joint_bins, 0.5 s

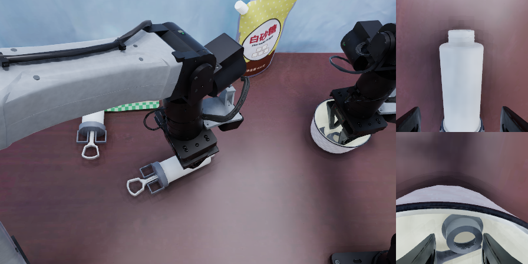R joints 5 99 60 -55 0 85, 272 -288 35, -7 -1 -100, -98 -17 7, 40. L joints -50 106 80 -62 1 13, 221 41 82, 1 -3 -100, -89 -45 0, 64. Camera -27 47 584, 49 -5 -87, -5 -100 3

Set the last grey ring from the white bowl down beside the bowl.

128 127 129 126 128 128 104 128 128 128 128 128 128 168
